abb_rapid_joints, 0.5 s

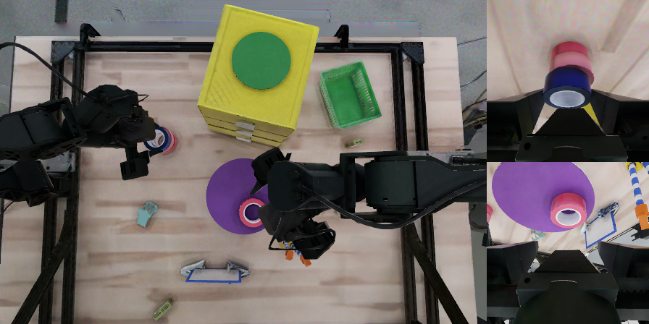R joints 1 93 78 -43 -16 -24, -50 -48 195, -29 52 -80, -87 -49 -1, 78. L joints 29 72 35 -25 9 17, 108 202 72, 8 -49 -87, 99 17 0, 57. Camera 1 3 699, 8 -2 -100, 0 -100 2
T_ROB_R: MoveAbsJ [0.6,93.4,78.4,-42.6,-16.1,-24.2], vmax, fine, tool0;
T_ROB_R: g_MoveTo 78.2;
T_ROB_L: MoveAbsJ [28.6,71.6,34.6,-25.5,8.8,17.2], vmax, fine, tool0;
T_ROB_L: g_MoveTo 56.6;

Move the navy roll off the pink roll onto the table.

T_ROB_R: g_MoveTo 79.0;
T_ROB_L: MoveAbsJ [28.5,68.9,39.8,-33.1,8.7,17.3], vmax, fine, tool0;
T_ROB_L: g_MoveTo 44.8;
